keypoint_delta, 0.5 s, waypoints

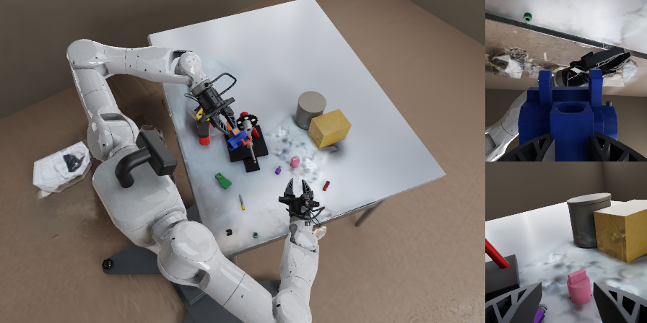R 207 1081 535, 6 14 99, 98 16 -8, 39. L -37 883 637, 57 50 -65, 74 4 68, 25. Camera 1199, 0 86 51, 100 0 0

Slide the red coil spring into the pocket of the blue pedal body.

R568547529606596464583577416 L500500500482499483519501517
